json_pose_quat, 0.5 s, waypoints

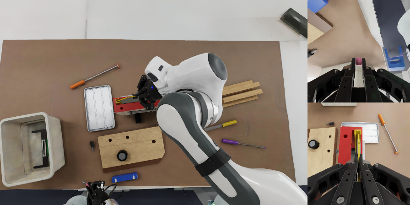R 558 67 266, -7 60 -79, 99 15 3, 4. L 166 298 74, 26 65 -71, -93 38 0, 15. Camera 451 16 885, 13 -3 -99, -1 -100 3
{"right": {"position": [0.558, 0.067, 0.266], "rotation": [0.235, -0.613, -0.722, -0.219], "gripper": 0.004}, "left": {"position": [0.166, 0.298, 0.074], "rotation": [0.314, -0.516, 0.768, 0.212], "gripper": 0.015}}

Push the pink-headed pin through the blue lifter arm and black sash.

{"right": {"position": [0.557, 0.066, 0.267], "gripper": 0.000}, "left": {"position": [0.295, 0.169, 0.104], "rotation": [0.364, -0.459, 0.806, 0.087], "gripper": 0.000}}
